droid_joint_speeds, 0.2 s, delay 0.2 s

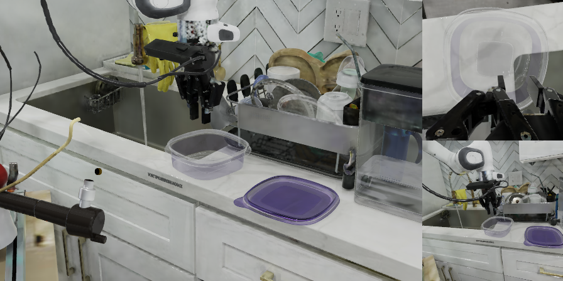R joints 6 -11 -9 -134 -4 124 -28, 482 -32 110, 1 -3 -100, -46 89 -3, 35. Camera 164 -1197 557, 26 88 -39, 96 -28 0

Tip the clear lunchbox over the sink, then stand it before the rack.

[0.03, -0.05, 0.08, -0.05, -0.02, -0.02, 0.16, 0.55]
